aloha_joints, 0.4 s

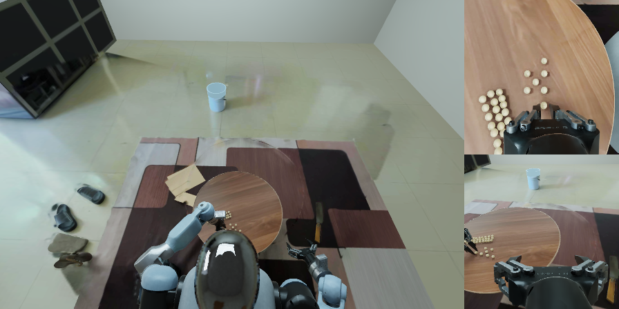R joints -111 78 72 135 18 -33 -39, 291 -331 248, 77 22 -60, 26 -97 -3, 104. L joints 36 -64 12 -87 31 33 72, 401 52 14, 0 -35 -94, -100 -1 0, 19. Camera -43 -9 1356, 62 3 -78, 6 -100 1
[0.625, -1.115, 0.216, -1.520, 0.533, 0.567, 1.253, 0.19, -1.944, 1.357, 1.261, 2.357, 0.320, -0.573, -0.688, 1.00]

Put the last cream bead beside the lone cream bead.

[0.612, -1.071, 0.208, -1.625, 0.530, 0.632, 1.317, 0.20, -1.944, 1.357, 1.261, 2.357, 0.320, -0.573, -0.688, 1.00]
